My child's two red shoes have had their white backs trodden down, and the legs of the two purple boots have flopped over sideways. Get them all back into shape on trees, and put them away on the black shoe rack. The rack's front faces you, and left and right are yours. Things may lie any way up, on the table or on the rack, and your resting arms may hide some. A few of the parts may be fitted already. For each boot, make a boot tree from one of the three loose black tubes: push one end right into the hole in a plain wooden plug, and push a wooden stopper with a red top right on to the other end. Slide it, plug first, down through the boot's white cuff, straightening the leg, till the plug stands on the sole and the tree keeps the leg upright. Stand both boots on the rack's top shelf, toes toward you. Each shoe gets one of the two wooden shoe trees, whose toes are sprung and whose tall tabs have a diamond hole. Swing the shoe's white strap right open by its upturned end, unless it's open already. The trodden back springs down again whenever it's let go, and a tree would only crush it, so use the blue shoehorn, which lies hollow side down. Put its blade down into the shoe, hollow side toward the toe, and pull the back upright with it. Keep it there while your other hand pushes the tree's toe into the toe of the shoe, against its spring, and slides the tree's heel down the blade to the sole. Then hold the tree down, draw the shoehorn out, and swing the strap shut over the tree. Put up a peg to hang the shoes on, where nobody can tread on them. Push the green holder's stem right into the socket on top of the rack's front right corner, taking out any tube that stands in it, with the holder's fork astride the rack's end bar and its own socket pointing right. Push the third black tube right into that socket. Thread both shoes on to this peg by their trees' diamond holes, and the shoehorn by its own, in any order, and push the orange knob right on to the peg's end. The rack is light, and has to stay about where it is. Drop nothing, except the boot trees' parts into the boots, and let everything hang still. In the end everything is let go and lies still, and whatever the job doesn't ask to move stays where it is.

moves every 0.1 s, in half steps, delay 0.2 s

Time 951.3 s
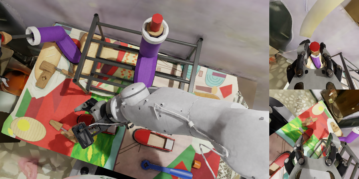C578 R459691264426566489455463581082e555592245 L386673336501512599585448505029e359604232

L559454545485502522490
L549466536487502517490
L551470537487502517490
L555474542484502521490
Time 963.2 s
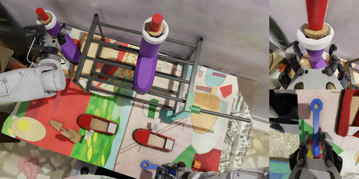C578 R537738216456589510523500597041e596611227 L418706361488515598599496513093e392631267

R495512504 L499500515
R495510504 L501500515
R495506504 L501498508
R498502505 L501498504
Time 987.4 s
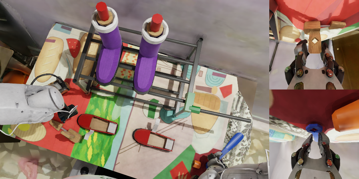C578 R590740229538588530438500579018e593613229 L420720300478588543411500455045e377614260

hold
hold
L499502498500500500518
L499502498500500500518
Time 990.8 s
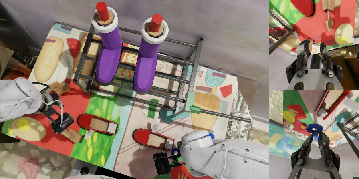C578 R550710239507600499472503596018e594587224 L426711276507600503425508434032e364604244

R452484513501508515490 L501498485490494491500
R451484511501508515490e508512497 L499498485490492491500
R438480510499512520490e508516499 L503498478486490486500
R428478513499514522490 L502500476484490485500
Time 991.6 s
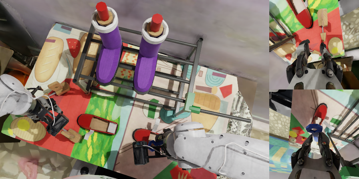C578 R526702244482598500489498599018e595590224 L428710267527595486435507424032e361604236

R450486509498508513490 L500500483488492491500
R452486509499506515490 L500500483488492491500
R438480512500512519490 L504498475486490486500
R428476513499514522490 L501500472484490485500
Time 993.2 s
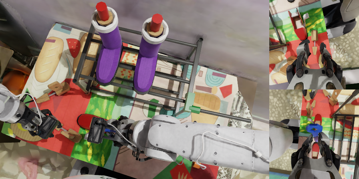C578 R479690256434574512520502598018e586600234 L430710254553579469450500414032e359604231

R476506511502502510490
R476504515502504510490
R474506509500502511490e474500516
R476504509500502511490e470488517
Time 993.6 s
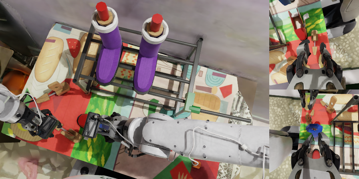C578 R473691259428568515523504597018e582602237 L430710254553579469450500413032e359604231

R486506509500502506490
R488504509500502506490
R487504505500502506490e478490510
R486504503e471484513
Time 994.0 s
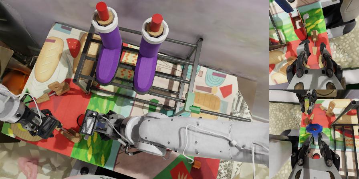C578 R469691261424563516524505597018e578602240 L430710254553579469450500413032e359604231

R489504506501500504490
R491502510
R494504502e485492505
R497502497e485488505
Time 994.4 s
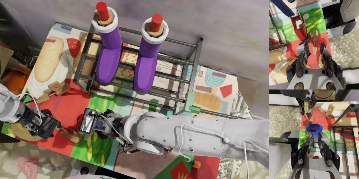C578 R467692262422560517525505597018e575601241 L430710254553579469450500413032e359604231

R500500500
hold
hold
hold
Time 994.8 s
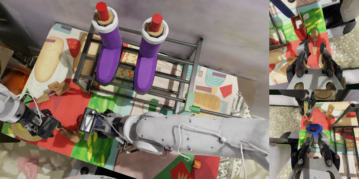C578 R466692262422560516525506597018e574600242 L430710254553579469450500413032e360604232

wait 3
L511514494
L517524489
L514526486
L511522490
L509518490
L507514491
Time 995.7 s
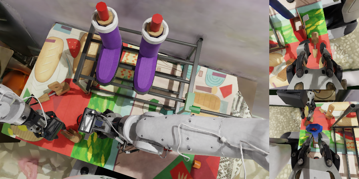C578 R466692262422560516525506597018e573600242 L434714253553579470450500413032e361605236

L506512494
L505512496
L505512496
L505510496
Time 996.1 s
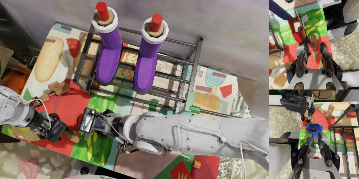C578 R466692262422560516525506597018e573600242 L435716251553579469450500413032e362605240

L505510496
L501506497
hold
hold
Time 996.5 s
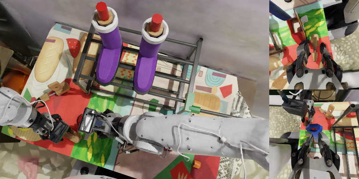C578 R466692262422560516525506597018e573600242 L437718251553579469450500413032e363606242

hold
L498500501500502500468
L498500501500502500468
L500500500500500500481
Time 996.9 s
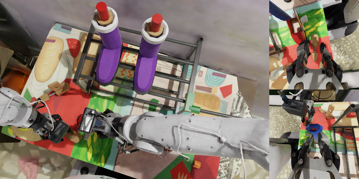C578 R466692262422560516525506597018e573600242 L436718250553579469450500414019e363606242

L502500499500500500490
L502500499500500500490
L500500500500500500490
hold
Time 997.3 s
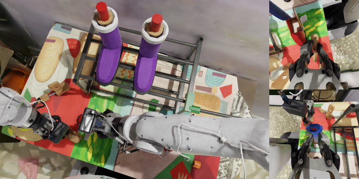C578 R466692262422560516525506597018e573600242 L436718251553579469450500414010e363605241

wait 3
L501478502
L501458502
L506440523498490488490
L507434538494484479490
L502440548494480477490
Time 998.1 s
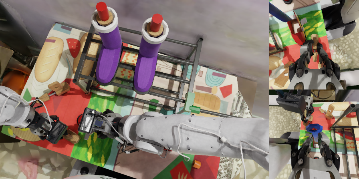C578 R466692262422560516525506597018e573600242 L437711251556577468451499413010e361605237

L502446548494480477490
L504450547491478476490
L508452546491478476490
L512460545491480476490
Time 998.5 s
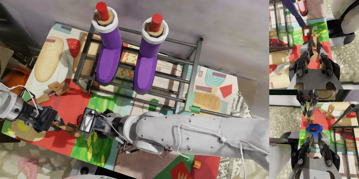C578 R466692262422560516525506597018e573600242 L438700259572563473464501407010e359604231

L516466545491480476490
L509484526495488487490
L500498506
hold
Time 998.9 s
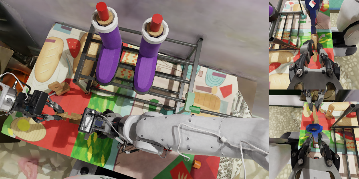C578 R466692262422560516525506597018e573600242 L441693267584551479475501403010e359604232

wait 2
R500522500497500499490 L500498500498500494490
R501546497497502497490 L500498500497500491490
R501558496494502489490 L502500499497500491490
R500558494495500485490e449498518 L506496498497500491490
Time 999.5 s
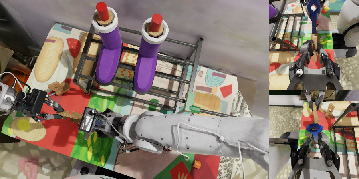C578 R466696262422561517525506597018e571601243 L441693267586547479476500403010e360605233

R508536497498498490490e456482514 L508496497497500492490
R519520495499498492490 L508496499497500492490
R533506497501500502490 L510496498497502492490
R539500490502500512490 L510496498500500494490
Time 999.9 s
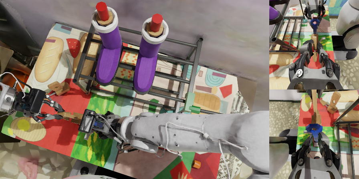C578 R468704261427567515526507596018e567602244 L442692267588542479476500403010e361605236

R551498488506502521490e538502486 L514496497499500492490
R553498483506502530490e540512486 L517494494497500491490
R555504482506500530490 L519494495497500491490
R552508485505500530490 L521494494498500488490
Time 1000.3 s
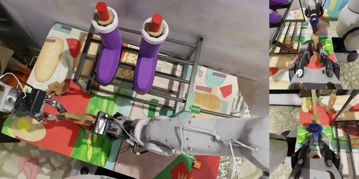C578 R476702259417554517524506597018e573603242 L445692266590538478476500403010e362605239

R545510488505502532490 L531490491496502484490
R541514490505502532490 L536490489494502483490
R536518487505502532490e504560494 L538490488494500483490
R535520490505502532490e477554508 L538490486495500485490
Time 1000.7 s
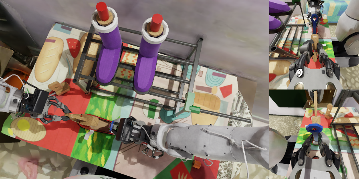C578 R484702257407531519522506597018e579611239 L451690265593528477476501403010e365606244

R525520487504500522490 L550498484496502482490
R517520489502500512490 L562504482494502479490
R505512492 L540530486495502485490
R501512491 L514552491497502491490e536552536
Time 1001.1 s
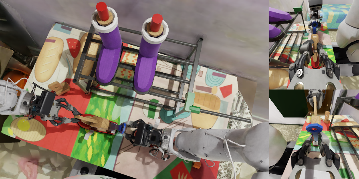C578 R489703257403512522523507597018e575619241 L461689263596516477477501403010e369610252

R501504497 L497560497499500503490e521540518
L491560499502500512490
L492544501506500523490
L498526501506500530490
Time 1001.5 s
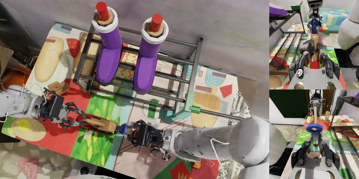C578 R490704256403513521522507597018e570619243 L462700262596517477476500403010e374615257

R497502499499500498490 L506510500508500529490
R497500499499500496490 L511508500508500529490
R485494501496498482490 L511510500509500531490
R475490507494498470490 L509512501509502531490
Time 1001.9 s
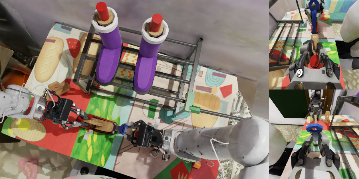C578 R489705256403514521522507597018e570617243 L462706262590538478476500403010e372612256

R467484510493498469490 L512512498508502529490
R467486510493500469490 L514514497508500527490e496498495
R472488506494500472490e451430507 L518516498507500525490e503504503
R478490504497498480490e457446505 L522518496506500523490
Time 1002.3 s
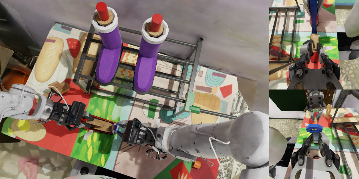C578 R484704257409536519524508597018e564605245 L463710261576562481476500403010e371609254

R484494502499498485490 L519514495506502517490
R490494502499498492490 L515512495504502511490
R492494503 L513510495502500510490
R494496502 L513510495502500510490
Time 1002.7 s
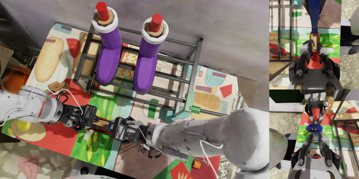C578 R482703258413546518524507597018e559597246 L466713261568572483476500403010e372609256

R494496502 L511510496503502509490
R496496501499500498490 L509508497503502508490
R496496501 L508508497502500506490
R496496501 L508510499501500504490
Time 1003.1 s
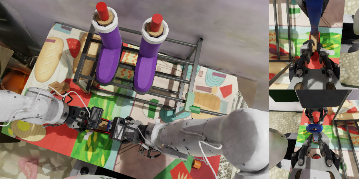C578 R481703258414548518524508597018e558596246 L468716260561577485476500403010e375610259

R498496501 L506508498
L502504499
hold
hold
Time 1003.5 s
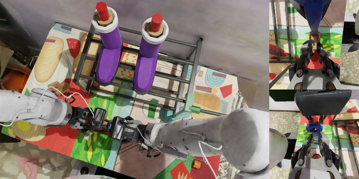C578 R481703258414548518524507597018e558595246 L469716260560579485476500403010e376611260

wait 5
R500484500
R500468500 L502504499
R506458498501500504490 L502504499
R510458498502500506490 L502504499
R510468498 L502504499
